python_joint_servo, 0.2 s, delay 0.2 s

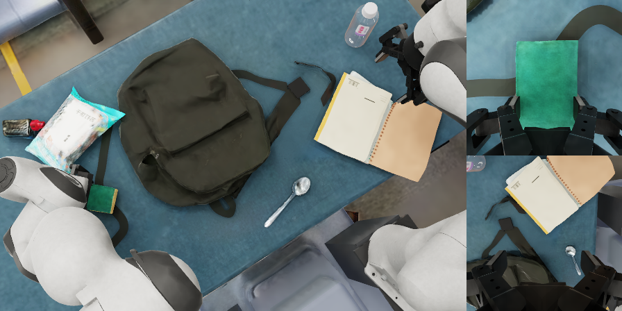R joints 5 -38 -24 -145 -5 109 41, 343 -355 335, 3 17 -98, -99 15 0, 85. L joints -4 32 14 -117 -20 138 112, 551 334 26, -12 -13 -98, -74 67 0, 54. Camera 250 79 1181, 16 -10 -98, -55 -84 0
right.servo_j([0.087, -0.661, -0.422, -2.538, -0.086, 1.904, 0.722])
right.gripper.move(0.085)
left.servo_j([-0.070, 0.554, 0.244, -2.036, -0.356, 2.410, 1.961])
left.gripper.move(0.054)

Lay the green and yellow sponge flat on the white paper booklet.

left.servo_j([-0.139, 0.313, 0.272, -2.121, -0.274, 2.278, 1.768])
left.gripper.move(0.014)
